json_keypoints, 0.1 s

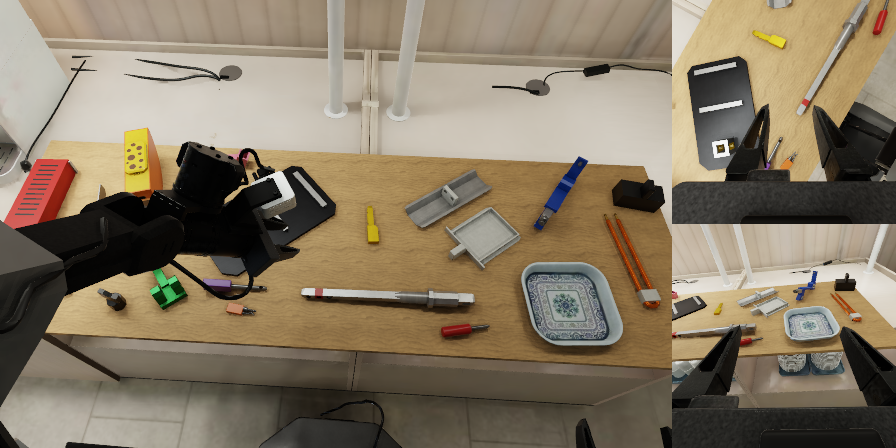R 129 -328 219, 100 3 -5, 2 -99 -10, 91. L 355 89 219, 40 -54 -74, -85 -52 -8, 39. Camera 40 -6 774, 53 4 -85, 7 -100 0
{"right": {"points": [9.5, -331.4, 225.1, 128.0, -272.6, 224.9, 130.7, -383.4, 214.0]}, "left": {"points": [306.7, 154.0, 308.2, 329.7, 73.8, 216.9, 380.1, 104.3, 221.9]}}

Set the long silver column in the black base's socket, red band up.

{"left": {"points": [320.5, 129.3, 286.5, 334.7, 47.5, 195.0, 387.1, 72.8, 199.1]}}
